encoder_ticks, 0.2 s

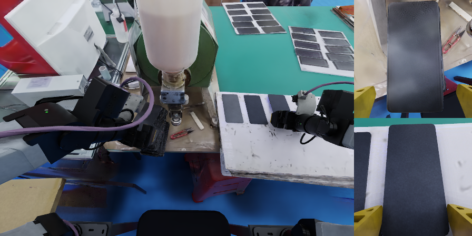R joints -17 90 43 -2 -7 -9, 378 -402 70, 66 -7 -75, -8 -100 1, 71. L joints -33 76 56 -38 -5 -12, 284 141 149, 48 -21 -85, -35 -94 3, 91. Camera 58 5 561, 54 2 -84, 2 -100 -1
1857,3078,2540,2029,1965,1940,71,1668,2912,2682,1612,1990,1912,91

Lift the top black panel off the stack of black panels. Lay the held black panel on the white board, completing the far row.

1854,3082,2528,2045,1949,1928,64,1667,2919,2662,1621,1992,1916,91
